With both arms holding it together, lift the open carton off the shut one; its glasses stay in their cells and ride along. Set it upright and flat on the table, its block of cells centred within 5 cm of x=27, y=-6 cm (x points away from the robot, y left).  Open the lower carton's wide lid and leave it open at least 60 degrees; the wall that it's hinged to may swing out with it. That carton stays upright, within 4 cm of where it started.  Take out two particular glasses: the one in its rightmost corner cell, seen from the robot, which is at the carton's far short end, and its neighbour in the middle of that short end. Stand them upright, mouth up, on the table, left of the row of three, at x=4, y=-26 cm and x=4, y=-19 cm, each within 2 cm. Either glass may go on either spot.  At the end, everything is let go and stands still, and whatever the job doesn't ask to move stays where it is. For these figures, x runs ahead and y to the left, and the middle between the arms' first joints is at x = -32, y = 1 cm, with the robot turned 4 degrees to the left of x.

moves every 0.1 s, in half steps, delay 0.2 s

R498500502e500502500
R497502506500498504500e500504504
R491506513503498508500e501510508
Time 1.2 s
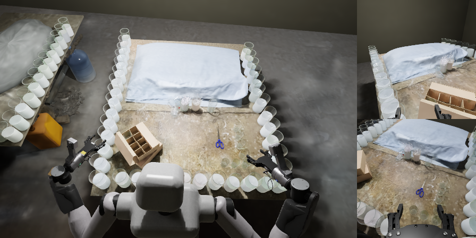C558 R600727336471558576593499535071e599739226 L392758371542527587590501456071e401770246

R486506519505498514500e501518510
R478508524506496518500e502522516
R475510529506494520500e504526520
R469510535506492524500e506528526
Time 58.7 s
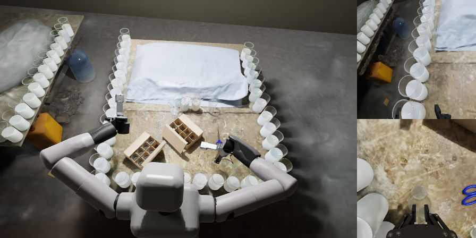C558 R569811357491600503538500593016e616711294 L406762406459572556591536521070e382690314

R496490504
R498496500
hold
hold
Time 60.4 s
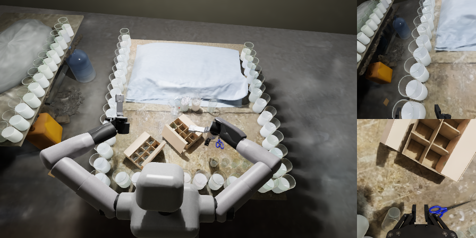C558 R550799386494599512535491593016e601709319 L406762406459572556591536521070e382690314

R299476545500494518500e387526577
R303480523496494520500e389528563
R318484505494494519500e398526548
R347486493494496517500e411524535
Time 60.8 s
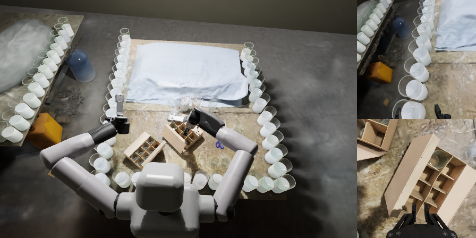C558 R513793399482598513532493594016e581712335 L406762406459572556591536521070e382690314

R380490487495498513500e434520520
R429496489497498508500e459514512
R469500495e482506504
R492502501
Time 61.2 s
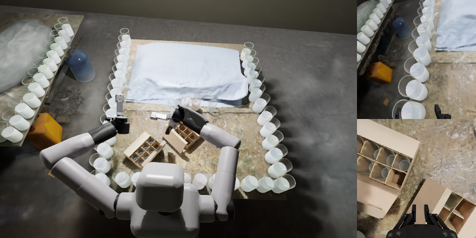C558 R486790398473596509530499595016e566716342 L406762406459572556591536521070e382690314

hold
hold
hold
R466522497e474518504
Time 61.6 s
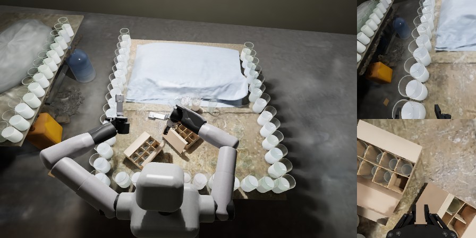C558 R483790398471595509530500595016e562717342 L406762406459572556591536521070e382690314

R399568490502498504500e423554509
R340604469503494508500e384582505
R353594454499494510500e395576496
R425548467497498506500e447540495
R481512492
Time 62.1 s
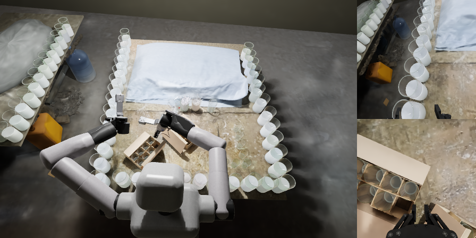C558 R463803396468594511528498596016e551725343 L406762406459572556591536521070e382690314

hold
hold
hold
hold
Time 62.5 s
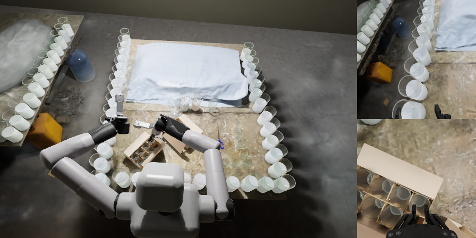C558 R458807393467594510528500596016e545730343 L406762406459572556591536521070e382690314

R500512500500500500485
R500524500500500500485
R502534498500500498494
R502534498
R502532498
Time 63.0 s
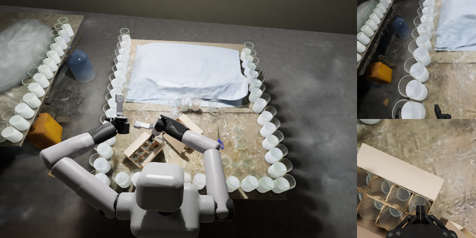C558 R457809393466594510528500596000e545731342 L406762406459572556591536521070e382690314

R502534500
R502534500
R502530498
R502524498
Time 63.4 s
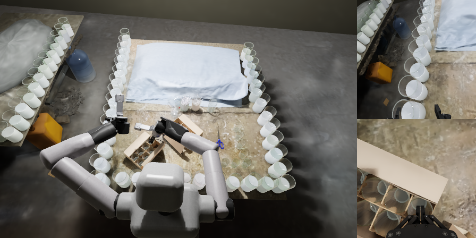C558 R457815393467594510528500596000e543734342 L406762406459572556591536521070e382690314

R502520500
R502512500500500500535e496496500
R502506500500500500535
R505502506502500498528
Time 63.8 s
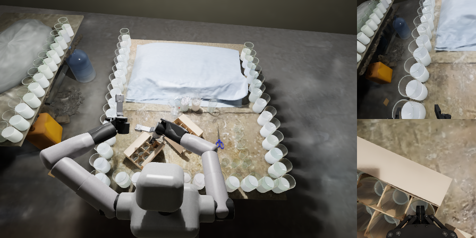C558 R457819393466594509528501596004e542735341 L406762406459572556591536521070e382690314

R504504500500500498518
R504504500500500498518
R504504500500500498518
R504504500500500498518
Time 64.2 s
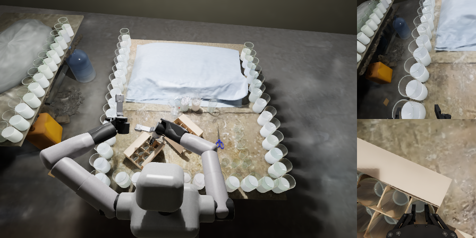C558 R457819393466594510528500596017e542735341 L406762406459572556591536521070e382690314

R504504500500500500518
R504500500500500500518
R504496500500500500518
R504484500500500498518
R502472500500500498518
R498464502500500500518
R498462502500500502518
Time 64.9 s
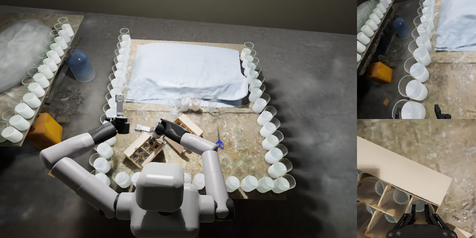C558 R458818393467594510528500596017e542734342 L406762406459572556591536521070e382690314

R498464502500500502518
R498464502500500502518
R498468500500500502518
R498468500500498502518
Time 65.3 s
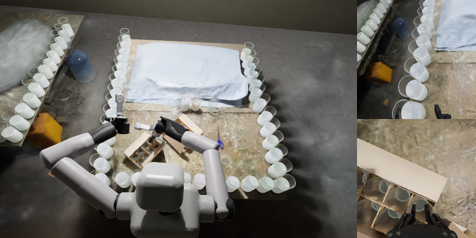C558 R458812393467594509529500596017e544731342 L406762406459572556591536521070e382690314

R498466502502498500518e505472506
R498462504502500500518e503468506
R498462504502500500518
R498464504500500500518
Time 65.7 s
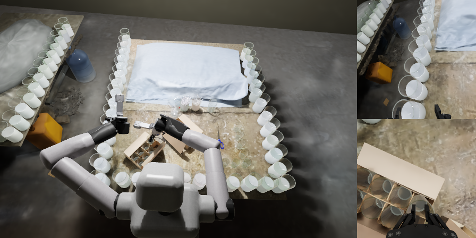C558 R458807392467594509528501596017e545727343 L406762406459572556591536521070e382690314

R498464502500500502518
R498468502502500502518
R498480502502500502518
R498490502500500500518e498484502
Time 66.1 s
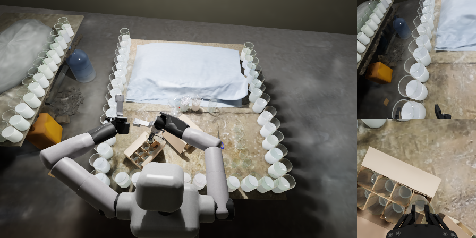C558 R458801393467594509528500596017e545724344 L406762406459572556591536521070e382690314

R498494500500500500518e498486502
R499494506502500500518
R498494502500498502518
R498494500500498502518
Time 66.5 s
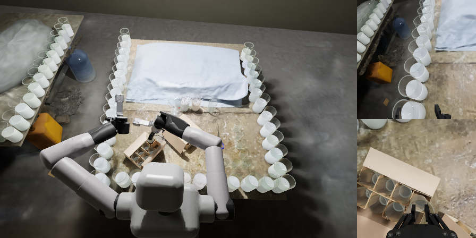C558 R458800393467594509529500596017e546722344 L406762406459572556591536521070e382690314

R500496502502500500518
R500498502502500500518
R498498498500500500518
R498498500500500500518
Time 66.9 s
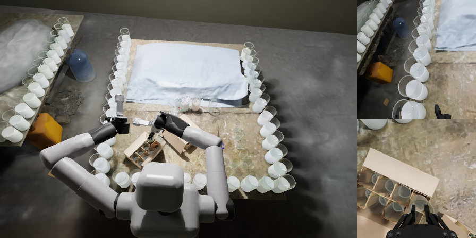C558 R458799393467594510528500596017e546721344 L406762406459572556591536521070e382690314

R500500500500500500518
R500500500500500500518
R500500498500500500518
R516484504500500500518e514488501
R562442516500500498518e552452501
R619390525502500498518e596412493
R653350520504502498518e626386474
R655340499502502500518e630384453
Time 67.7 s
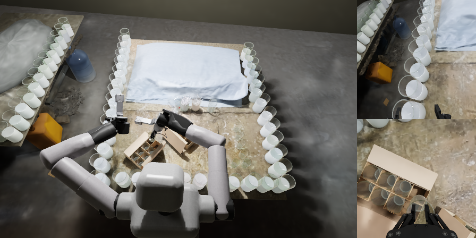C558 R465792393467594508527501596017e552715343 L406762406459572556591536521070e382690314

R629360480500502502518e611404443
R584408480502502502518e574440455
R537460488502500500518e532474477
R510492495500500498518
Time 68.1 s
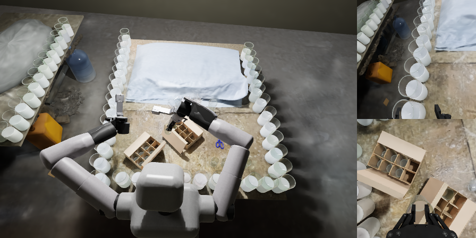C558 R491765392466594508528502596017e574697336 L406762406459572556591536521070e382690314

R502502500500500498518
R502502500500500500518
R502500502500500500518
R516510504502500498518e508502497
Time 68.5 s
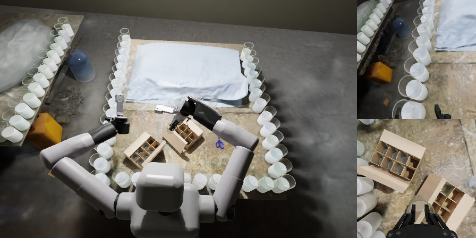C558 R494762390467594508528501596017e578694334 L406762406459572556591536521070e382690314

R553532511505502493518e527504487
R604564514507504489518e554508473
R649594506507504485518e576512457
R675614483505504485518e591516439
R680628451501504490518e597522424
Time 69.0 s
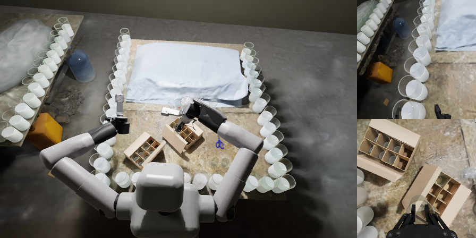C558 R507770393472595513528496596017e584695330 L406762406459572556591536521070e382690314

R665632416497502494518e596528414
R632626387492500501518e586532409
R592610373491500507517e572532411
R557590378491502511517e557530418
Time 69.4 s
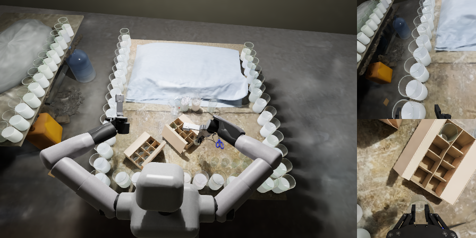C558 R540795382478596514528492596018e602699316 L406762406459572556591536521070e382690314

R526564397493500513517e540524434
R508536435495500511517e524516458
R501512472498502504517e510506481
R499502494500500502517
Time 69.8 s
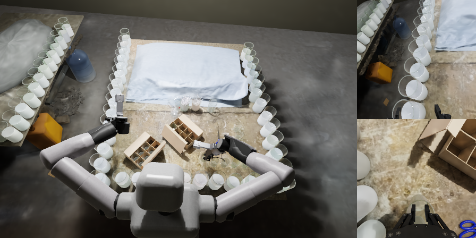C558 R551811361471595509528499596018e612705302 L406762406459572556591536521070e382690314

R500500498500500500517
R502500500500500500517
R502500500500500500517
R500512500500500498517
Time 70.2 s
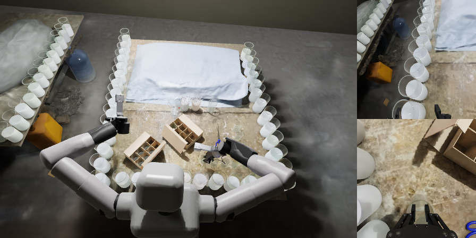C558 R551812359470595509528500596018e613705301 L406762406459572556591536521070e382690314

R500524500498500496517
R500532498497500494517
R500522498498500496517e502530504
R498516496498500498517e507536493
R498518496498502502517
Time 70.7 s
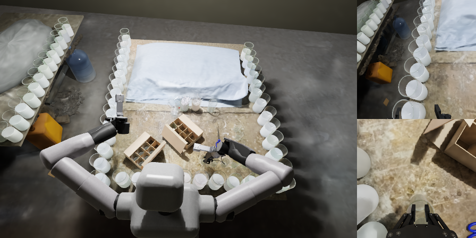C558 R551816359473596508528499596018e612706303 L406762406459572556591536521070e382690314

R499518494498500502517
R502512498500500500517
R502506500500500500496e503516494
Re503516494
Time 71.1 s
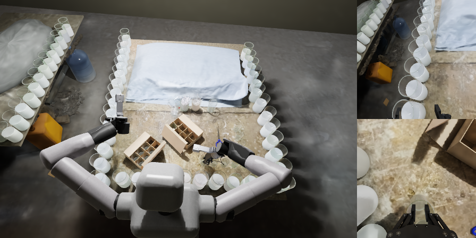C558 R551819359472596508528500596018e613711302 L406762406459572556591536521070e382690314

hold
R502504498
hold
hold
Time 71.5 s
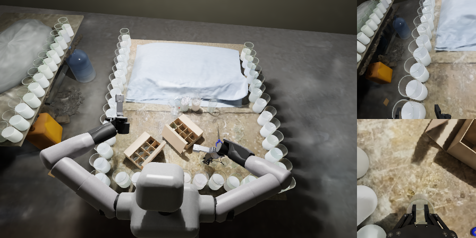C558 R551819359472596508528500596015e613712302 L406762406459572556591536521070e382690314

R500488500
R500476500
R498468502
R498466502
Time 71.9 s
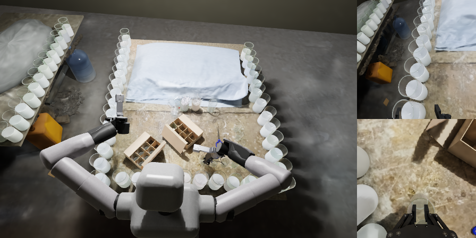C558 R551818358472596507528501596015e613712301 L406762406459572556591536521070e382690314

R498466502
R498466504e508504481
R498466504e506504481
R498478500
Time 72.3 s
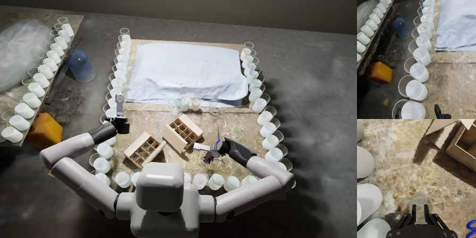C558 R551812358473596507528501596015e614711299 L406762406459572556591536521070e382690314

R500478500502500500540
R500470502502500500540
R498466502502500500540
R498466504502500500525
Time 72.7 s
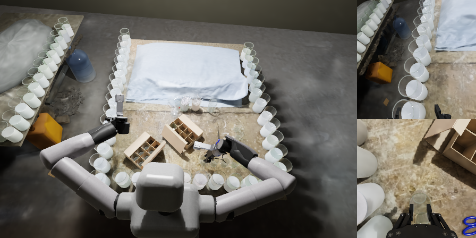C558 R551807358473596507528501596036e615711296 L406762406459572556591536521070e382690314

R498466504502500500513
R498470504502500500505
R498482502
R500492502
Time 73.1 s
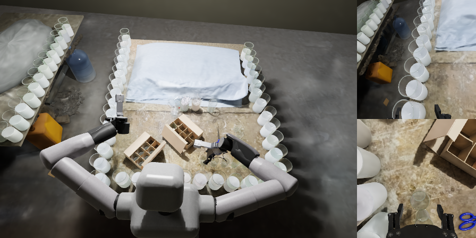C558 R551801358473596508529500596070e616710294 L406762406459572556591536521070e382690314

hold
hold
hold
hold
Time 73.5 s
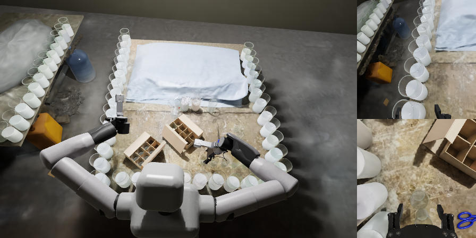C558 R551800359473596508529500596070e616710294 L406762406459572556591536521070e382690314

hold
hold
hold
hold
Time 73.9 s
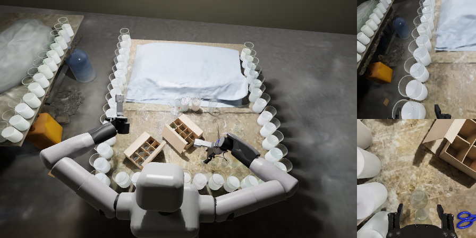C558 R551800359473596508529500596070e616710294 L406762406459572556591536521070e382690314

hold
hold
hold
hold
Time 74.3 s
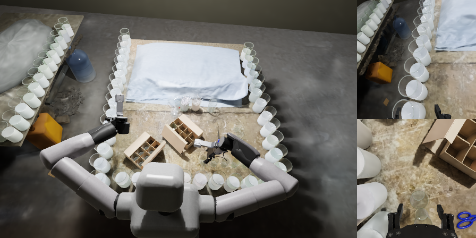C558 R551800359473596508529500596070e616710294 L406762406459572556591536521070e382690314

hold
hold
hold
hold
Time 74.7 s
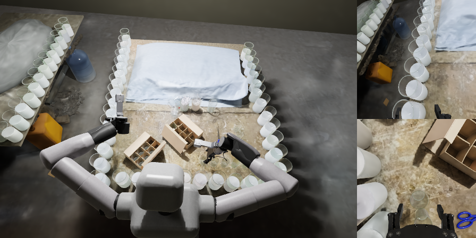C558 R551800359473596508529500596070e616710294 L406762406459572556591536521070e382690314

done
